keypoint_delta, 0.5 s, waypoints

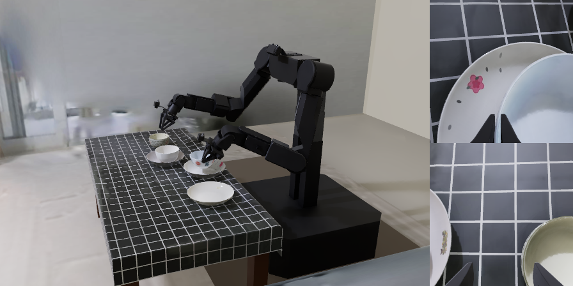R -275 676 2092, -53 81 -26, -35 8 93, 41. L -48 717 1739, -63 77 10, -17 -26 95, 4. Camera 808, 0 34 94, 100 0 0

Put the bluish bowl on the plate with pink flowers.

R500500500502500496498500504 L504520503506504496505502505
